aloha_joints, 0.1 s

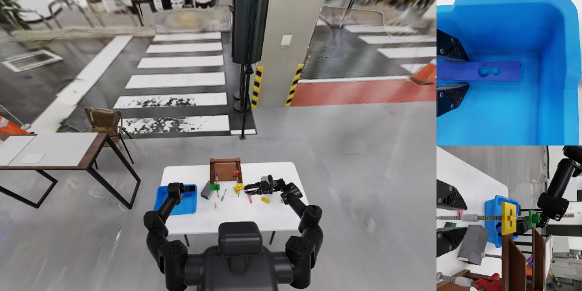R joints -50 -40 72 -51 -54 -27 72, 492 -128 203, 1 96 -27, 100 -1 0, 24. L joints -48 39 -62 -58 -23 21 -56, 555 381 21, 21 8 -97, -97 -8 -21, 31. Camera -84 47 1376, 65 1 -76, -2 -100 -3
[-0.845, 0.675, -1.090, -1.014, -0.403, 0.366, -0.980, 0.30, -0.878, -0.697, 1.264, -0.890, -0.948, -0.463, 1.248, 0.23]

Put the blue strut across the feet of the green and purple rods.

[-0.855, 0.678, -1.095, -1.007, -0.394, 0.356, -1.033, 0.30, -0.878, -0.697, 1.264, -0.890, -0.948, -0.463, 1.248, 0.24]
